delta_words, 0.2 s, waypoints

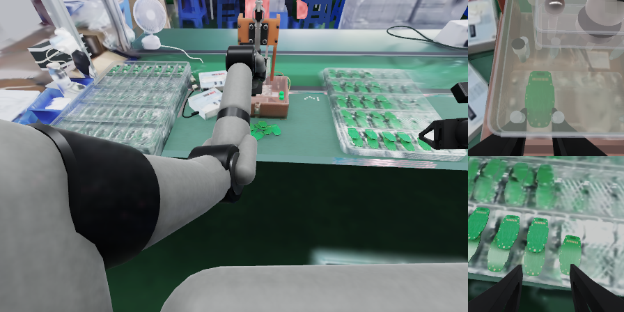R 493 403 443, -2 70 71, 100 0 3, 43. L 30 394 670, 9 70 70, 99 -1 -11, 22. Base. Camera 483, -2 72 69, 100 3 0

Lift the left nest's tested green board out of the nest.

R left 16 up 8 away 6 tipaway 1 ccw 6 open 1 L right 3 up 13 away 1 tipaway 3 close 11 B500500500
